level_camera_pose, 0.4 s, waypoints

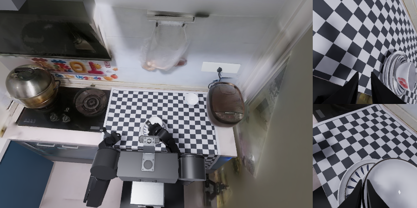R -48 1172 522, -53 63 57, 65 -13 75, 7. L -267 1220 485, 28 72 64, 72 -60 36, 19. Camera 1345, 0 85 52, 100 0 0
R488793380447563557565487575007 L433805371528572564572440536019

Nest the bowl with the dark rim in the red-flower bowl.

R488796379447565555565489575000 L433805371528572564572440536020
